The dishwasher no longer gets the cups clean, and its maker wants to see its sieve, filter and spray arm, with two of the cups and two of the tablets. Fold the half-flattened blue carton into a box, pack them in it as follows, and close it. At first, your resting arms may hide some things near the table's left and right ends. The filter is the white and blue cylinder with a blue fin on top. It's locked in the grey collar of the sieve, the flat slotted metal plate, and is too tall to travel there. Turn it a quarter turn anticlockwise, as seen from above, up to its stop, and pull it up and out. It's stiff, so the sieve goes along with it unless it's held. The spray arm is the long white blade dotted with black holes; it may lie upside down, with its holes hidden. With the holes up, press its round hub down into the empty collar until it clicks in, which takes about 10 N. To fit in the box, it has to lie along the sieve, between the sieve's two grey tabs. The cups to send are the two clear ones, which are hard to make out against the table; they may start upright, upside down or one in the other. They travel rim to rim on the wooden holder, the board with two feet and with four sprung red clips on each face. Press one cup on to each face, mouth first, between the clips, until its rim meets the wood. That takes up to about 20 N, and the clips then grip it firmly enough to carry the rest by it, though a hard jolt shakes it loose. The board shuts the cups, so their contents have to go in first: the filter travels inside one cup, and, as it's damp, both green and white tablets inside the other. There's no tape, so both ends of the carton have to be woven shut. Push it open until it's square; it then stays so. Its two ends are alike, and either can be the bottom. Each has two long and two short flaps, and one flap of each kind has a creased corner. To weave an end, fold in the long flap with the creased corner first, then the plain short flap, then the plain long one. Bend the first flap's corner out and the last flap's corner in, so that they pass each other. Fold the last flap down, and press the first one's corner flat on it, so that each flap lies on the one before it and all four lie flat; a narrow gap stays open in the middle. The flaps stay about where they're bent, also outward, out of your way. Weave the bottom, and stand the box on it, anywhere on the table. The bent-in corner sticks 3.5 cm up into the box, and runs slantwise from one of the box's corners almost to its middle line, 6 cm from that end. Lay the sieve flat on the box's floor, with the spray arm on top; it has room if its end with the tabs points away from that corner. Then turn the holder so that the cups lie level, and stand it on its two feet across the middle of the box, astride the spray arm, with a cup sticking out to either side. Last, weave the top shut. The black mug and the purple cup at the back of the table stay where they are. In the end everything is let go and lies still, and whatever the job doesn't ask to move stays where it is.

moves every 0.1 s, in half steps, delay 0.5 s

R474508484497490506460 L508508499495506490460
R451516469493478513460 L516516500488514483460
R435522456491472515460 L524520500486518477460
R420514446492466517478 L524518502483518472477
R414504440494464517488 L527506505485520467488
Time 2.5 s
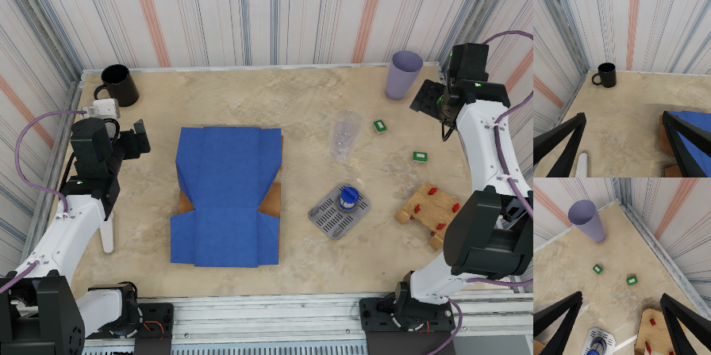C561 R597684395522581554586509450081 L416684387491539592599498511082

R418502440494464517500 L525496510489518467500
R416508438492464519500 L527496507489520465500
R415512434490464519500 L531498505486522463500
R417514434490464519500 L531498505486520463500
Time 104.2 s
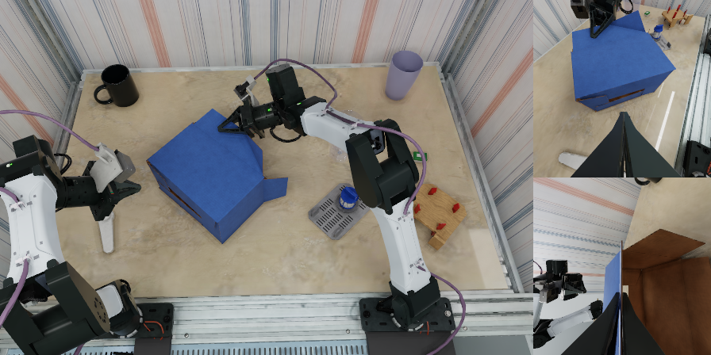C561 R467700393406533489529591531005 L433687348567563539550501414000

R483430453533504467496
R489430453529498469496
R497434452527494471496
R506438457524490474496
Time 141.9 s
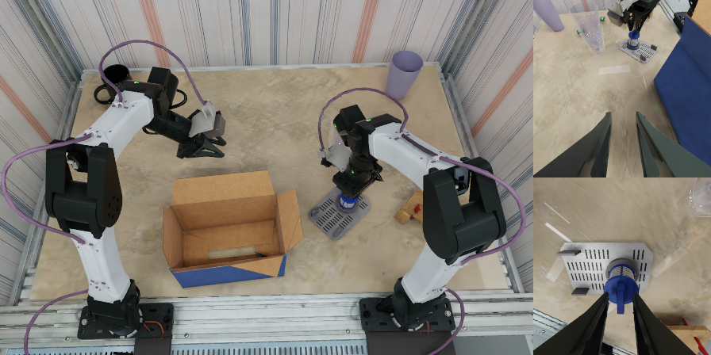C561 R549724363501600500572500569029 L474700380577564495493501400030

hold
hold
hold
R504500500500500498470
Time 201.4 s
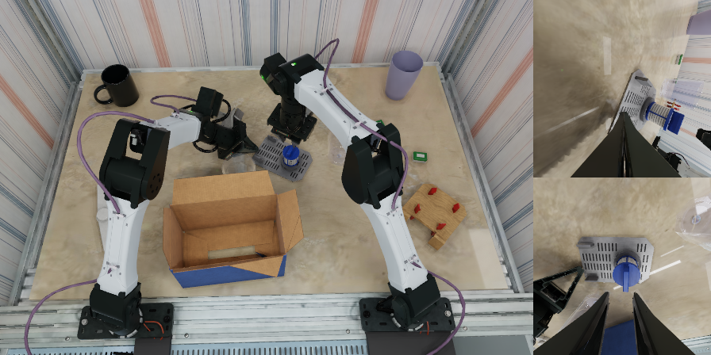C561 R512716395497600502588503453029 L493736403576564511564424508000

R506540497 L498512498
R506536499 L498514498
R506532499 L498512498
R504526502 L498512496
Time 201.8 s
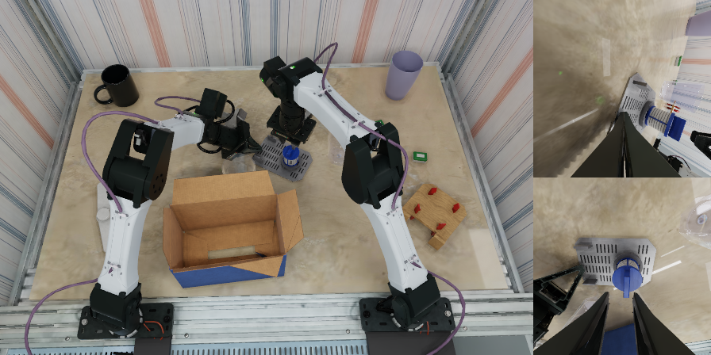C561 R512719394498600501588502453029 L494736404576564512563423508000

R504524502 L498512496
R506524501 L498512496
R506524499 L498512496
R506522499 L497512494
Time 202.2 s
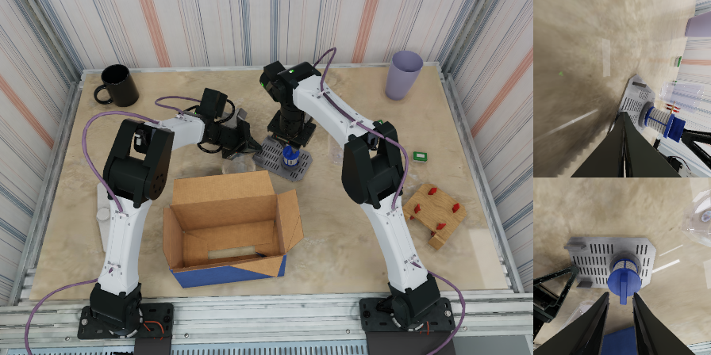C561 R513721394499600500588501453029 L495736404576564512563423508000

R504516502 L497512494
R502510502 L497512494
R500508500 L497512494
R500506498 L497510494
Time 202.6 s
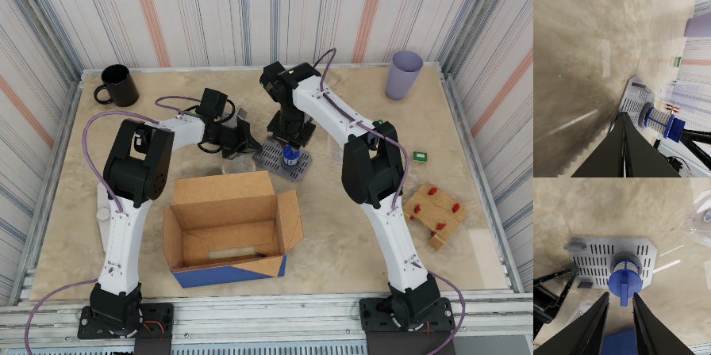C561 R513722394499600500588501453029 L495736404576563512563423508000

R502506498 L497510494
R500506498 L497510494
R500506498 L497510494
R500506498 L497510494
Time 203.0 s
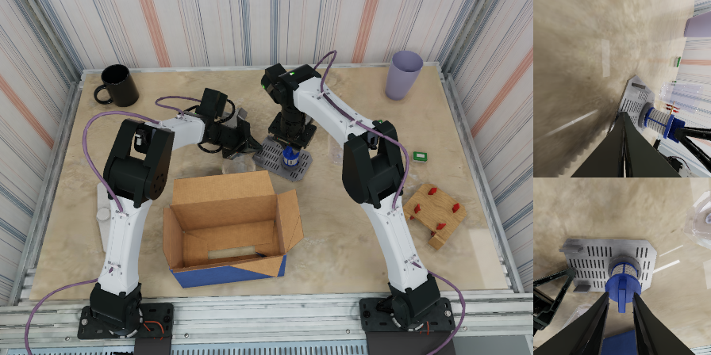C561 R513723394499600500589501453029 L495736404577563512563423508000

R500506498 L497510494
R500506498 L497510494
R500506498 L497510494
R502506498 L497510494
R500506498498500498471 L497510494
R500506498498500498471 L497510494
R500506498498500498489 L497510494
R498504500500500500493 L497510492
R498504500500500500493 L497510494
R498504500500500500493 L497510494
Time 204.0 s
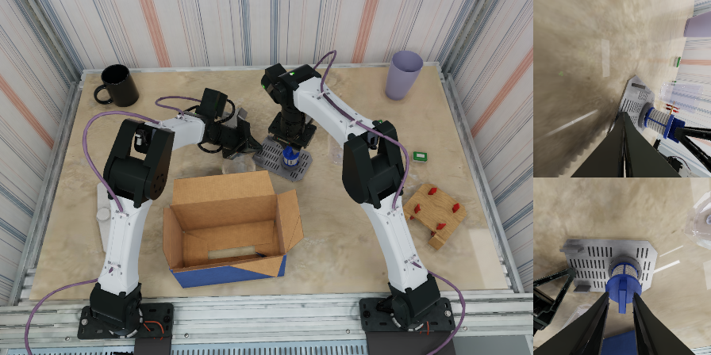C561 R513724394499600500589501454011 L495736404577563512563422507000

L497510494
L497510494
R500506500 L490528483491498507500
R500510500498502498493 L481548474483496514500
R502512498 L476564464480496518500
R502516498496500498493 L474578456474496523500
R504520496 L469592451471494527500
R503522494496500496493 L464608441467494531500
R501522494496486496493 L464606443467494529500
R501522494494470497493 L466602445469494527500
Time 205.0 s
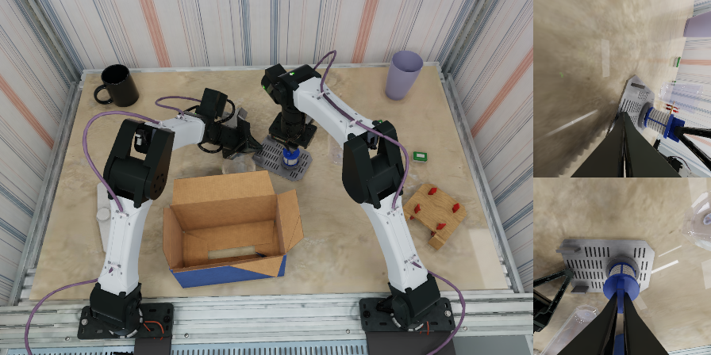C561 R514724394500600499589500454008 L495736404577563512563422507000

R504522496494458497493 L466602445469494527500
R504522496494448497493 L466602445469494527500
R504522496496444498493 L466604445469494527500
R504522496496442498493 L466604445469494527500
R502522498496442498493 L466604445469494527500
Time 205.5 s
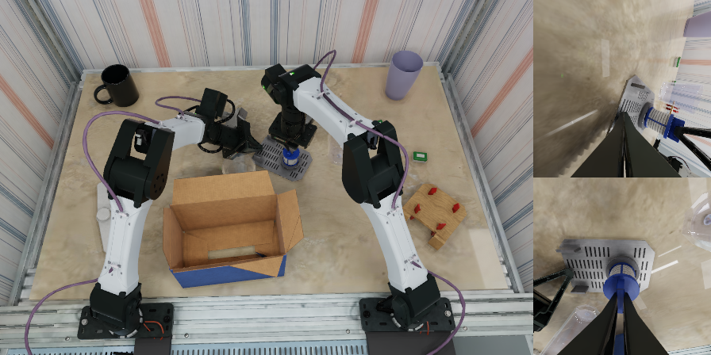C561 R514724394500600499590500457008 L495736404577563512563422507000

R502522498496440498493 L466604445469494527500
R502522498496440498493 L466604445469494527500
R502522498496440498493 L466604445469494527500
R500522498496440498493 L466602445469494527500
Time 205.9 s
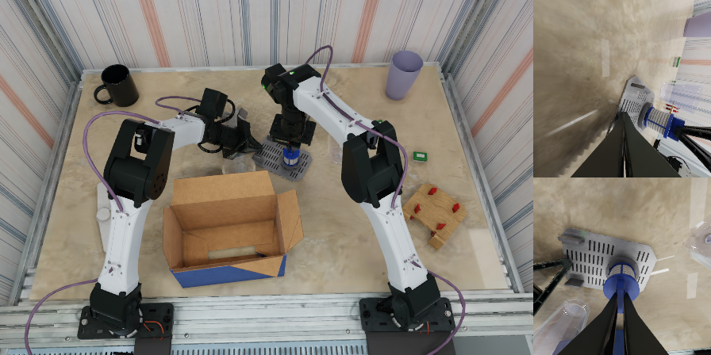C561 R514724394500600499598499478008 L495736404577563512562422508000

R500522498496440498493 L466602445469494527500
R500522498496440498493 L466604445469494527500
R500522500496440498493 L466604445469494527500
R498522500496440498493 L466604445469494527500
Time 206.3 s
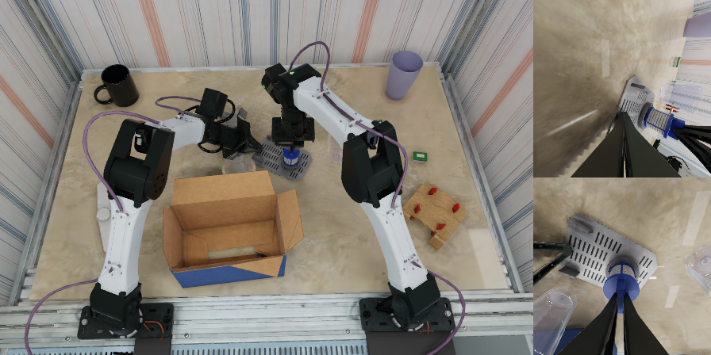C561 R514724394501600498600499505008 L495736404577563512562422508000

R498522500496440498493 L466604445469494527500
R498522500498440500493 L466604445469494527500
R498522500498440500493 L466604445469494527500
R496522498498440500493 L466602445469494527500
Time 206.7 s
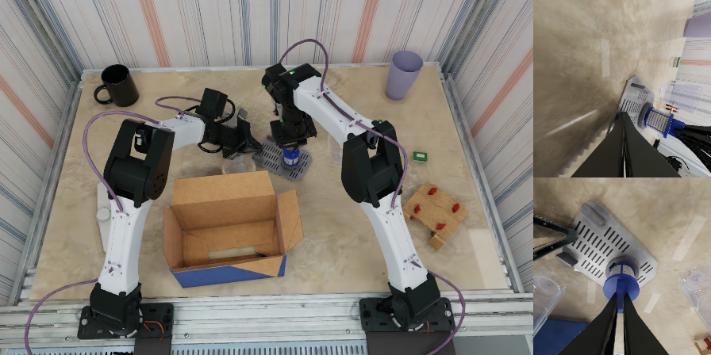C561 R514724394501600498595500531008 L495736404577563512562422508000

R496524498496440500493 L466602445469494529500
R496522498496440500493 L466604445469494529500
R496522498496440500493 L466604445469494529500
R494524499496440500493 L466604445469494529500
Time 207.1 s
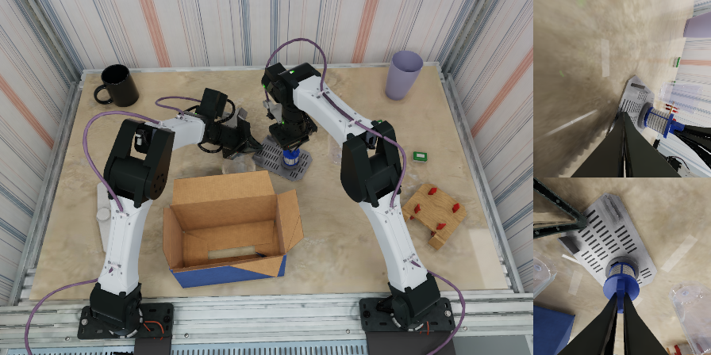C561 R514724394502600498582500557008 L495736404577563512562422508000

R494522499496440500493 L466604445469494529500
R494522499496440500493 L466604445469494529500
R492522497496438502493 L466602445471494529500
R492520499498454502493 L466604445471494529500
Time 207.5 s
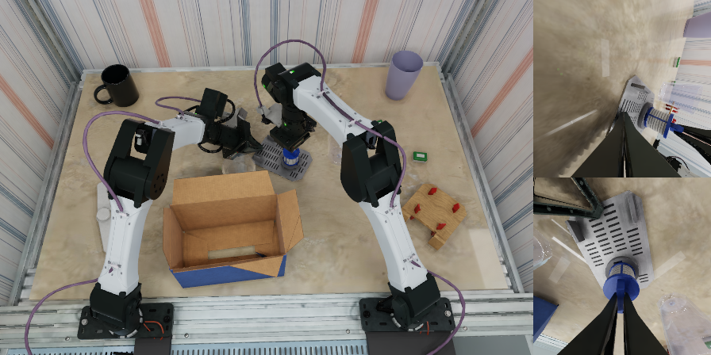C561 R514724394502600498567500574008 L495736404577563512562422508000

R492516501500470502493 L466604445469496529500
R490510501500484502493 L466604445471496529500
R488504503502496504493 L466602445471496529500
R490496499500498502493 L464602445471494529500
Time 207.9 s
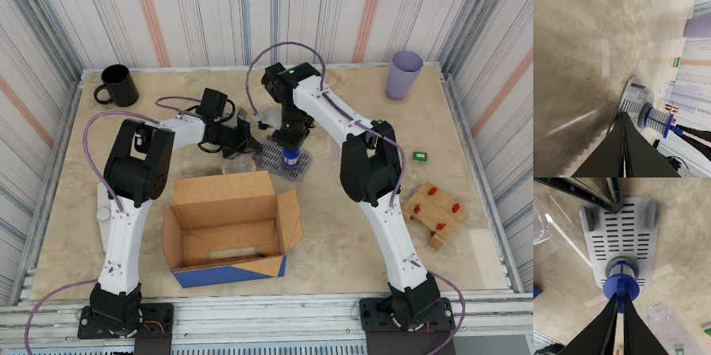C561 R514724394503600498545500589008 L495736404577563512562422508000

R491490495500500502493 L464604443471494529500
R491482495 L464602443471494529500
R493474495 L464604443471494529500
R493466495 L464604443471494529500
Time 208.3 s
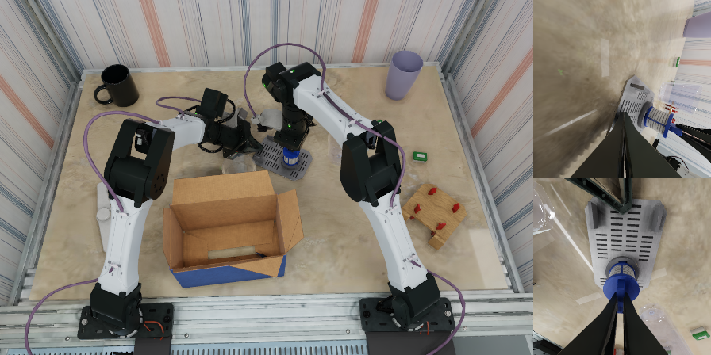C561 R514724394502600498541500591007 L495736404577563512562422508000

R493456493 L464604443471494529500
R491448495 L464602443471494529500
R490438499504498504493 L464604443471494529500
R488428501511498509493 L464604443471494529500
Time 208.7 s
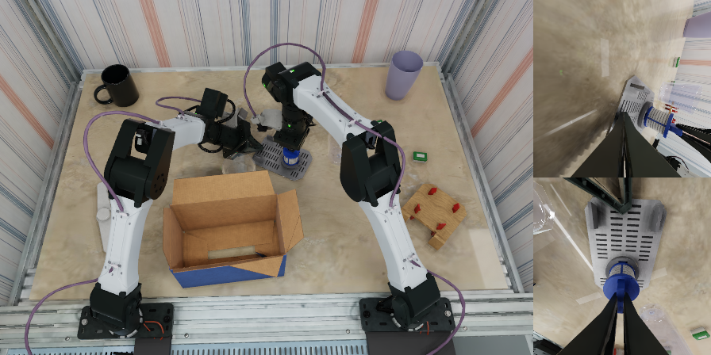C561 R514724394503600498541501591008 L495736404577563512562422508000

R486422503515498513493 L464604443471494529500
R488420501515498511493 L464604443469494529500
R490414499513500511493 L464604443469494529500
R490414499513500511493 L471582455476496522500
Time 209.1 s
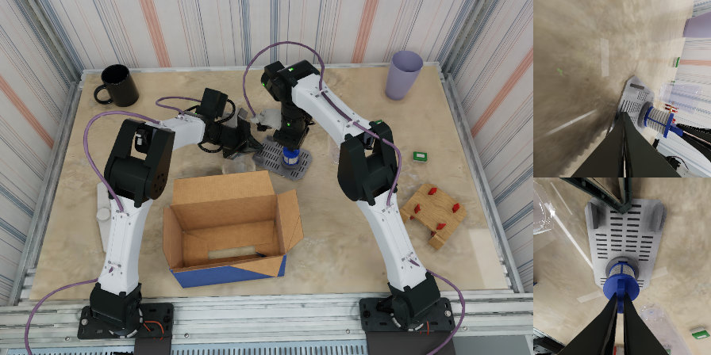C561 R514723395504600496541502591008 L495736405577562512562422508000

R490420497513500511493 L478566462482498518500
R495436490509498507493 L483554468483498516500
R497440488507498507493 L483548472485498514500
R497440488507498507493 L486538475489498511500
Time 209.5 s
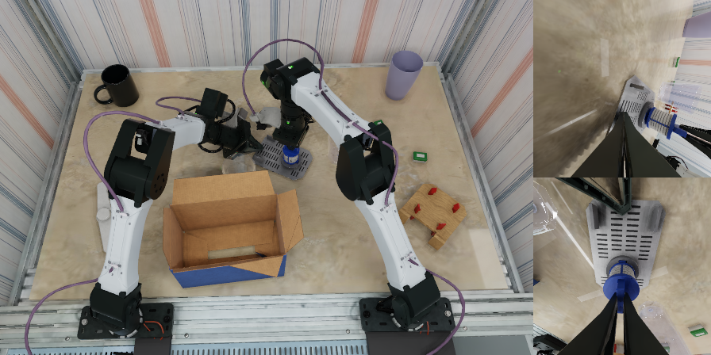C561 R514722395504600497541502591008 L495736405577562512562422508000

R497440488507500507493 L488530479491500509500
R497442488507500507493 L488526483493500509500
R497450492507498505493 L490520485493500507500
R497468494 L491514487495500507500
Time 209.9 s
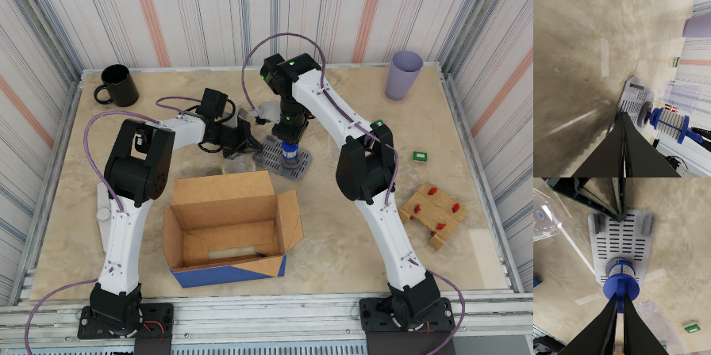C561 R513718396502600499541500591008 L495736405577562512562422508000

R500492498 L493510491496500504500
R500506502 L493504493
R498506504 L495502494498500504500
R498506504 L495502492
R498506504 L493502495
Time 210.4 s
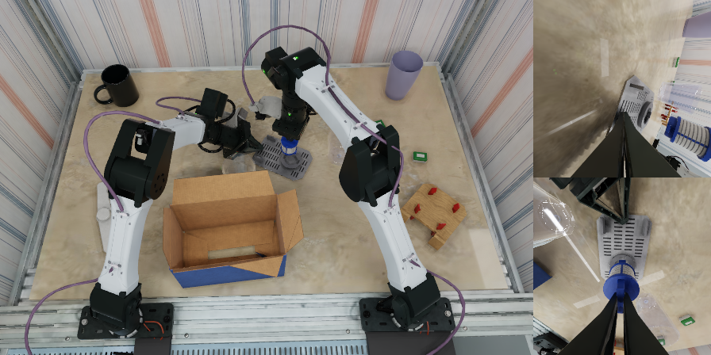C561 R513711395499600502541498591008 L495736405577562512562422508000

R498506504 L493504493
R498506504 L493504493
R498506504 L493504493
R500506504 L493504493
R500508502 L493504493
R500508502 L493504493
R500508502 L493504493
R500508502 L493504493
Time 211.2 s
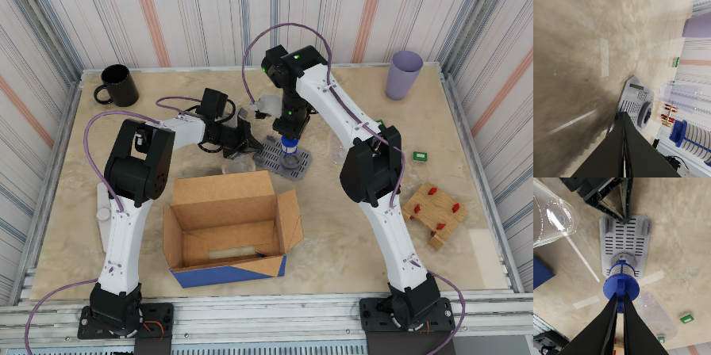C561 R512710395499600502541498591008 L495736405577562512562422508000

R500508502 L493504493
R500508502 L493504493
R500508502 L493504493
R500508500 L493504493
R502504500 L493504493
L493504493
L493504493
R481478494507498505493 L483496488496500504500
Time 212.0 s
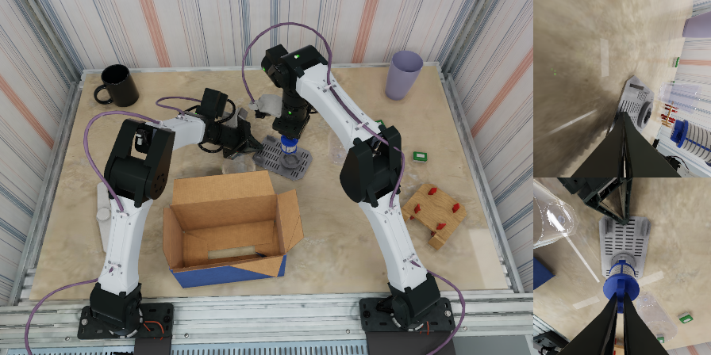C561 R512711395499600503541498591008 L495736405577562512562422508000

R463456490515496511493 L472488483494500505500
R448438485520494516493 L466482479492500505500
R442414478524492520493 L455474474492502505500
R441388476528494523493 L445466469490502505500
R445376475531496525493 L434458466491500507500
R462402482524498522493 L443456471493500507500
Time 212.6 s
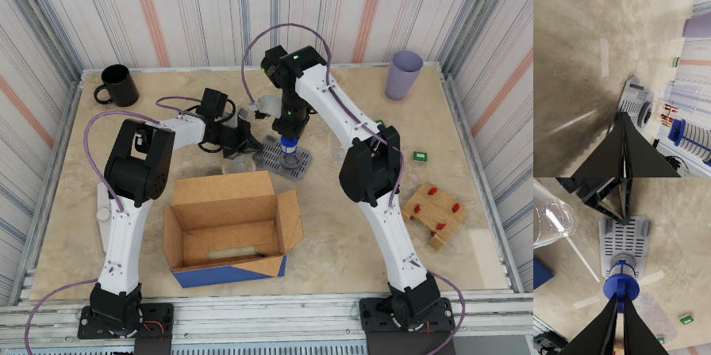C561 R511711395499600503540498592008 L495736405577562512562422508000

R453422474520498518493 L441452476495500509500
R445438469516496517493 L442448478499500510500
R436442466516496517493 L442440480503500510500
R428452461514494515493 L427440473503498514500
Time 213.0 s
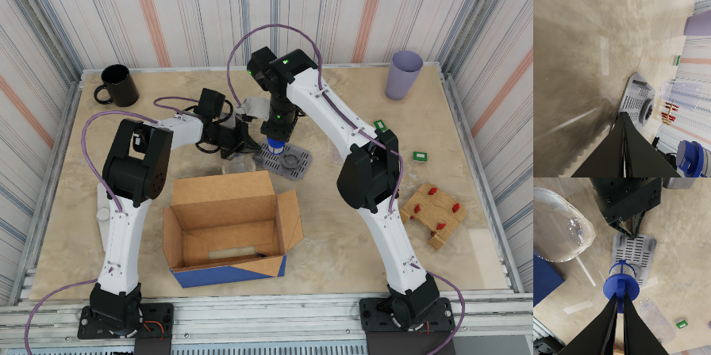C561 R502703390492599511533492594008 L492736403577563510562422510000

R426460463512494515493 L418440468502498518500
R424468465509494513493 L412438464502498520500
R440476478509498511493 L406436463502500522500
R454492486505500508493 L404434461504502522500
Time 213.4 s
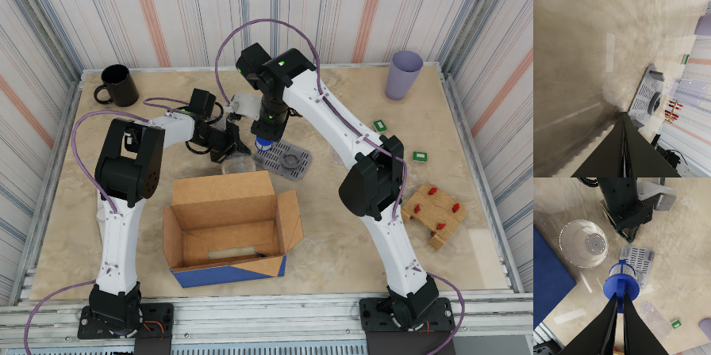C561 R495697385488598514529490595008 L485737400573568507567427514000

R473510491 L404430459504502524500
R482508502 L431430471508504515500
R486508503500504502493 L433426472510504515500
R486514505500504500493 L429426471512504515500
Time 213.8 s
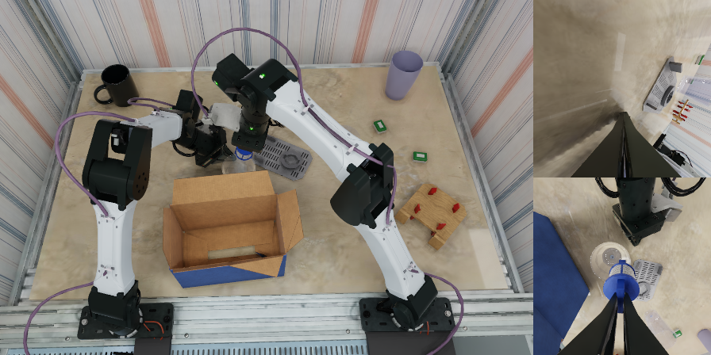C561 R483693378482597517523487597008 L473737395565576506574436520000

R486518503498504500493 L416424466510504517500
R490512501 L408420467510502519500
R492502501 L408422467510502519500
R494496501 L412426460508504519500
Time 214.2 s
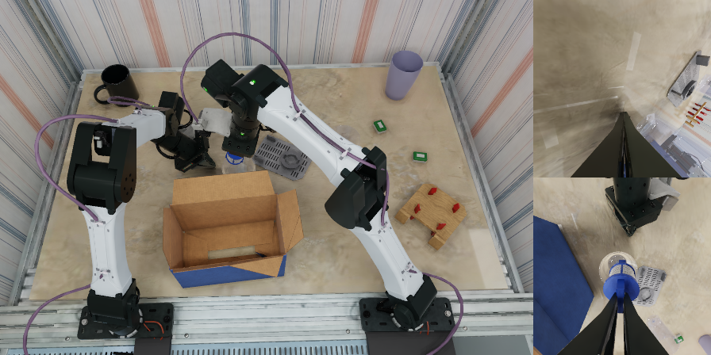C561 R481696376483597516522488597008 L460736389553584502582447523000

R494494501 L411430458508504519500
R494494501 L410430459508504521500
R494494501 L411432456506504522500
R494494501 L409432457506504522500
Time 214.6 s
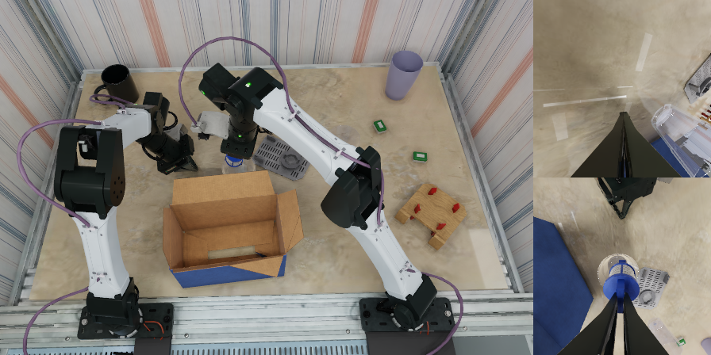C561 R480699377484598515522489597008 L448733386545589502587456524000

R494494501 L409432457506504523500
R494496501 L409434455506504523500
R494496501 L411434455506504523500
R496496502 L411436453506504523500
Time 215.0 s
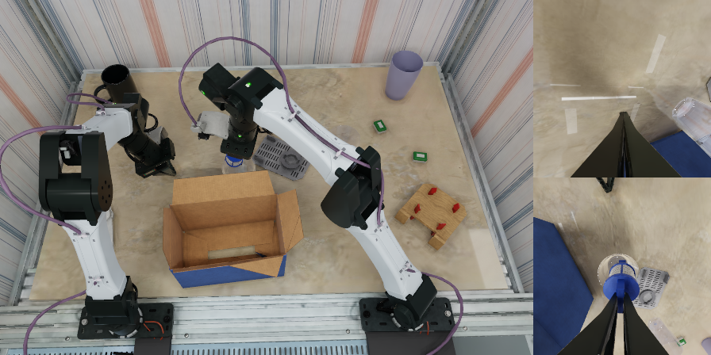C561 R480699377484598515523489597008 L434731380534594501591467526000

R496496502 L411438453504504524500
R498496502 L411438453504502524500
R498496502 L409438453504502524500
L415438454504502524500
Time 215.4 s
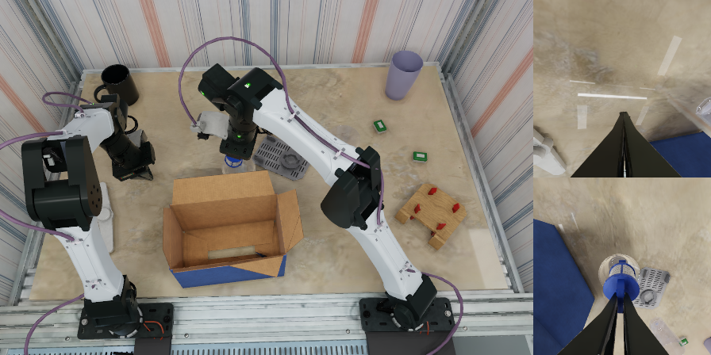C561 R480699376484598515524490597008 L420729376522598500594479527000

L442442464506504518500
L451444469508506515500
L457446470509504513500
L457448472509502511500
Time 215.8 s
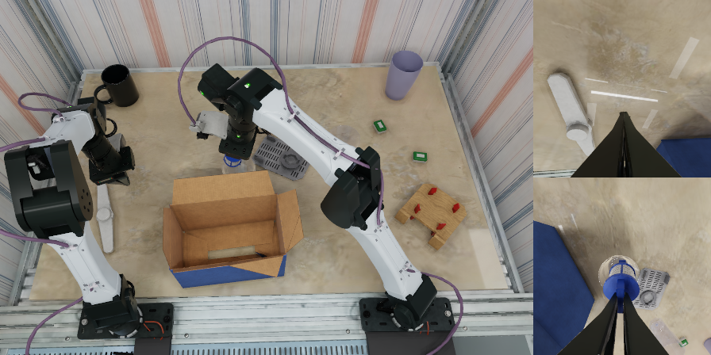C561 R479698377483597515524489597008 L406726371511599498595490528000

L464456481511502509500
L475464490515504507500
L487472493515504505500
L490474499516504502500
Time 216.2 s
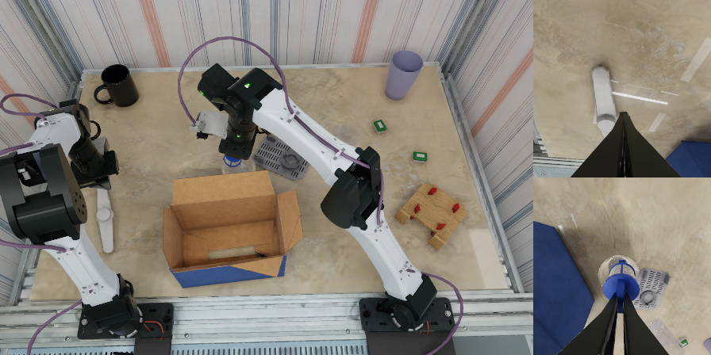C561 R479698377483597515524489596008 L398725367503600496596499528000

L491472507516502502500
L491472509518502502500
L493476507516502502500
L494478503514502503500
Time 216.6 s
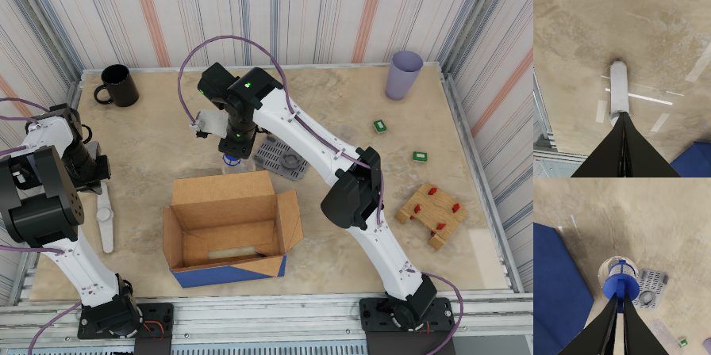C561 R479698377482597516524489596008 L394726364501600494596501528000

L493472507514500503500
L491468509516500502500
L491466509516500502500
L493466507514502503500
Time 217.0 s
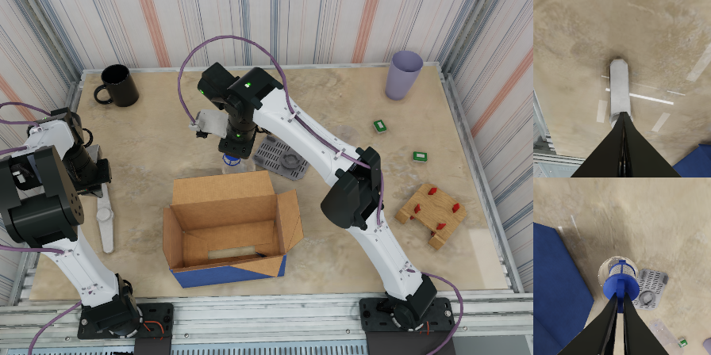C561 R479698377482597516524489596008 L394728363500600494596501528000

L493466507514500501500
L493464507514500501500
L493464507514500501500
L497468508512502501500
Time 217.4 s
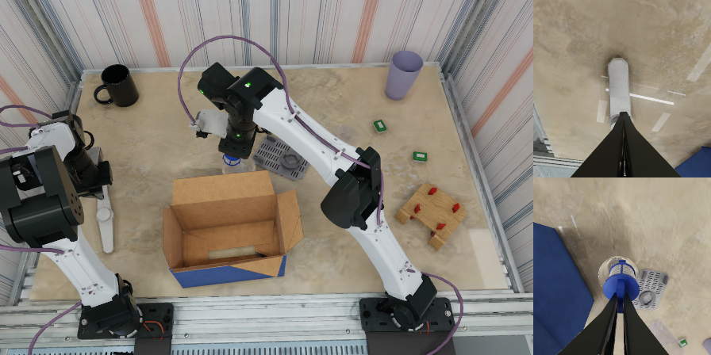C561 R479698377482597516524489596008 L394729363500600495596501528000

L501478506508502501500
L504490504
L504498502
L504500502
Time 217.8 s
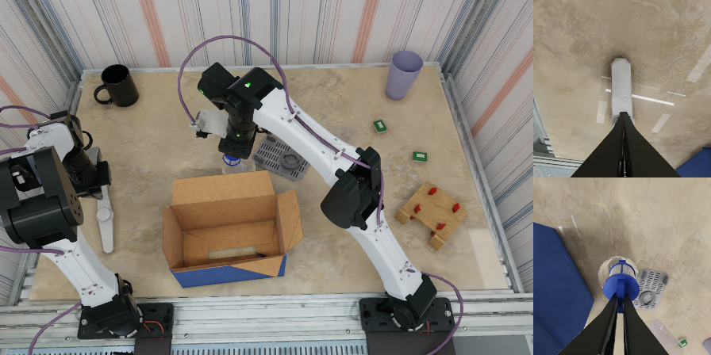C561 R479698377482597516524489596008 L393728363500600497596501528000

L504500502
hold
hold
R504516496495500494493 L502500502500500498540
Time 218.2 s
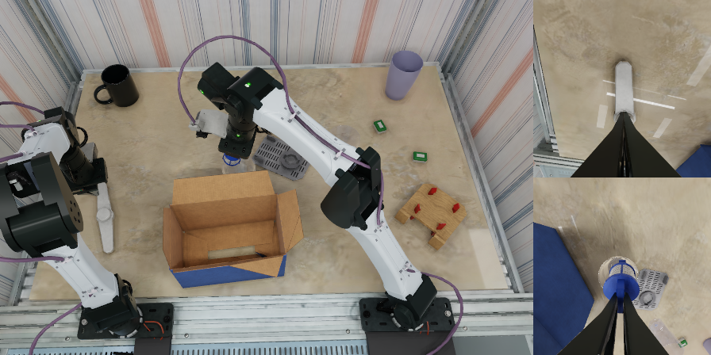C561 R479698377482597516524489596008 L393725364499600501596501528008

R507530493493500491493 L502500500500500500540
R505552493489500487493 L502500500500500500540
R505568493486500483493 L500500500500500500521
R504576496486500483493 L495510507502500500513
R502574496488500485493 L491522513504498502500
R502562496491500489493 L491532513
R502552498493500491493 L491540509
R502540498495500494493 L492538505
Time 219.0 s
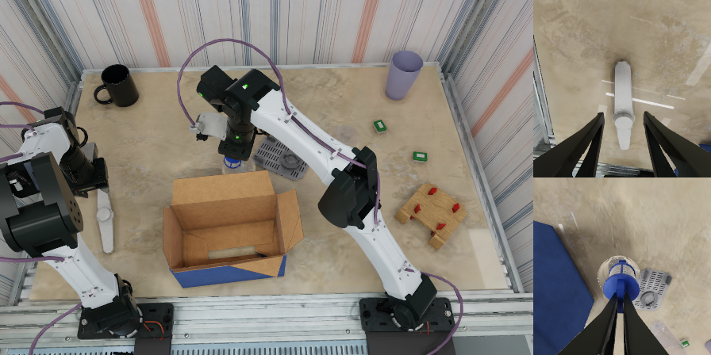C561 R479703377486598512523491597008 L393725364499600501596501528057

R502542496495500492493 L494540505
R504540496495500492493 L494542503
R502540496495500494493 L496544500
R502540496495500494493 L496540498
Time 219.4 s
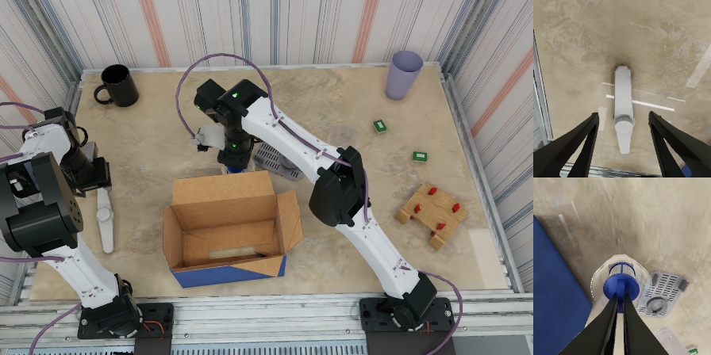C561 R479713377492599507523495597008 L392726365498600503596501528060

R502532496495500494493 L498540496494498499500
R502524498 L499540494494498497500
R500520498 L499542490492498497500
R498510500 L501544488492498497500
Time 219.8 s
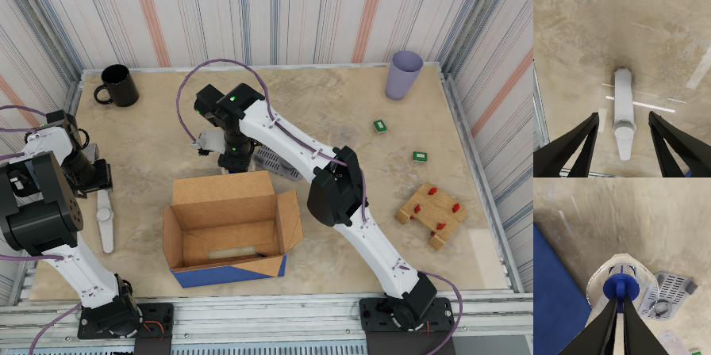C561 R480717376495600505523497597008 L392729366498600504596501528060

R498506500 L499538492494498497500
R498504500 L497532494494498499500
R498504498 L498526496
R498504500 L497526494
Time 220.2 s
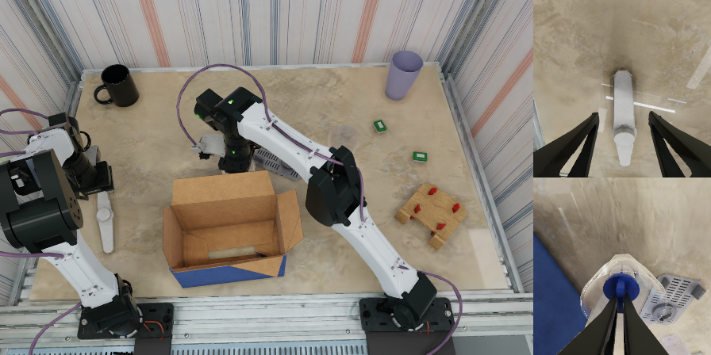C561 R480720376497600503523498597008 L392731365498600503596501528060

R498504500 L497526494494498499500
R500504500 L497526494494498499500
L497522494
L498512496
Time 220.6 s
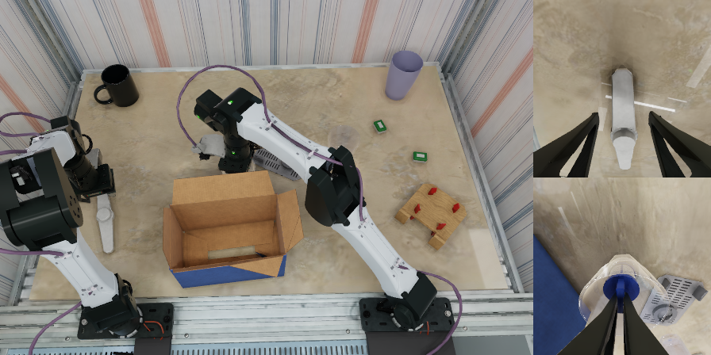C561 R480721376497600503523498597008 L392733365499600503596501528060

L498504498
hold
hold
hold
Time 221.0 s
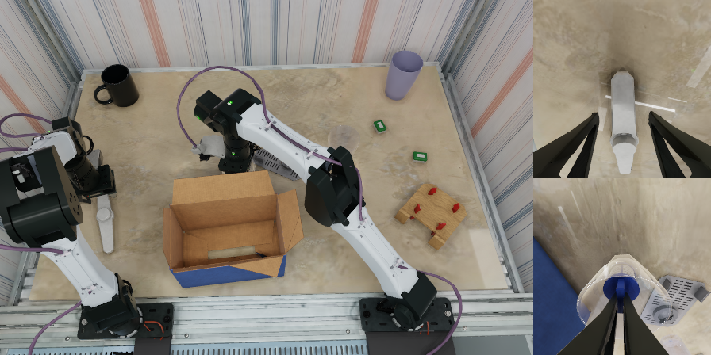C561 R480721376497600503523498597008 L392735365499600501596500528060

hold
R502498498
R500496498
R500496498
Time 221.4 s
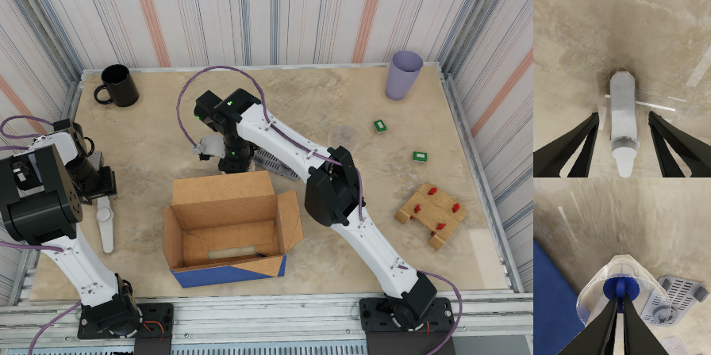C561 R480722376497600503523498597008 L392736365499600501596500528060

R502496498502500500514 L500500500500500500460
R500496498502500500513 L500500500500500500460
R500496498502500500510 L500500500500500500474
R498486502 L500498500500500500485
R500486504 L500498500500500500485
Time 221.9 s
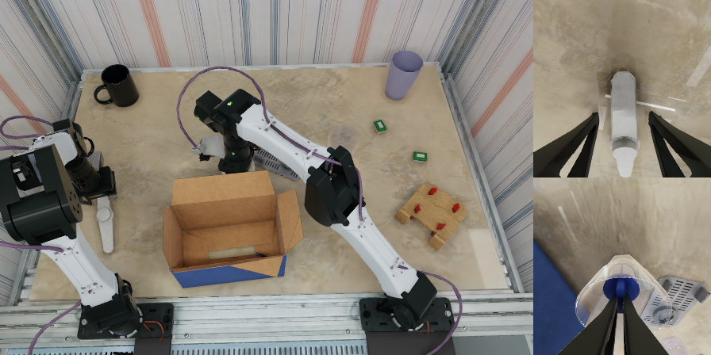C561 R480722376497600503523498597008 L392736365499600501596500528060

R501488506 L500498500500500500485
R501488506
R501488506
R500466504505500506500
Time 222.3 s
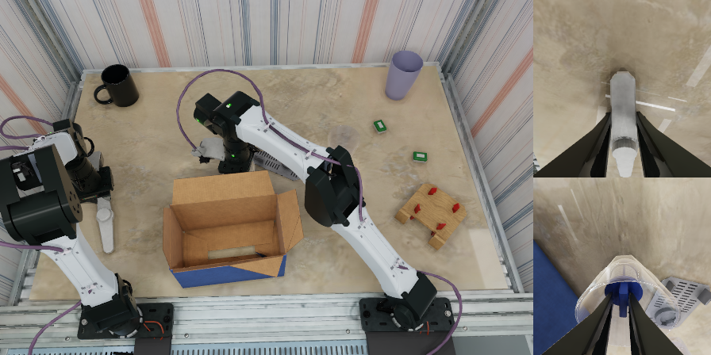C561 R480723375498600502522499597019 L392736365499600501596500528030

R500446504507500507500
R500418504509500513500 L501484494498500498490
R503400506512502517500 L505470487496500496490
R506410501510502515500 L505462485494500497490
R510416503506508520500 L507444491
R515426505498512522500 L506426501500500498490
R519428508491520529500 L512420521508498495490
R521428514483526534500 L521420534513496491490
